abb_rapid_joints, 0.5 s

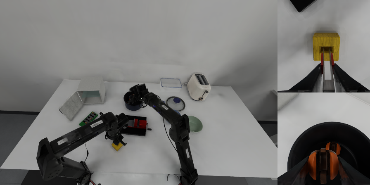R joints 34 127 117 -30 -3 -7, 514 46 131, 58 47 -66, 64 -77 2, 39. L joints -43 83 70 -76 -1 -6, 177 134 102, -1 1 -100, -62 -79 0, 17. Camera -80 8 824, 68 -1 -73, 3 -100 3
T_ROB_R: MoveAbsJ [33.7,127.1,116.9,-29.6,-2.7,-6.6], vmax, fine, tool0;
T_ROB_R: g_MoveTo 39.3;
T_ROB_L: MoveAbsJ [-43.3,82.7,69.6,-75.6,-1.3,-5.8], vmax, fine, tool0;
T_ROB_L: g_MoveTo 16.7;

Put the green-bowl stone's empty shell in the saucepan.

T_ROB_R: MoveAbsJ [33.1,130.0,119.4,-25.6,0.1,-2.7], vmax, fine, tool0;
T_ROB_R: g_MoveTo 33.7;
T_ROB_L: MoveAbsJ [-43.3,82.6,67.6,-73.5,-1.3,-5.9], vmax, fine, tool0;
T_ROB_L: g_MoveTo 13.4;
